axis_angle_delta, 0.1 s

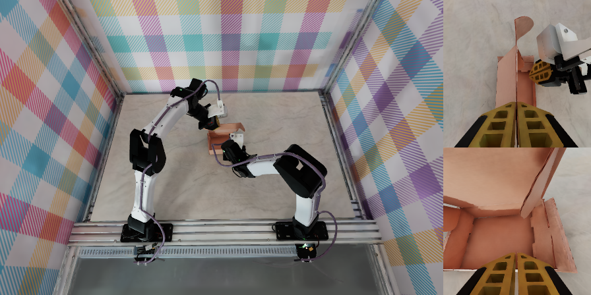R 369 -39 52, 79 14 -59, 7 -99 -14, 0. L 414 21 162, 0 -61 -80, -100 -5 4, 1. Camera -162 0 963, 50 0 -86, -1 -100 -1

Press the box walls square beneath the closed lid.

right position: -0.5 -0.4 -1.0; rotation: -0.70 0.71 -0.11 1.3
left position: 0.0 0.0 0.0; gripper: 0.0
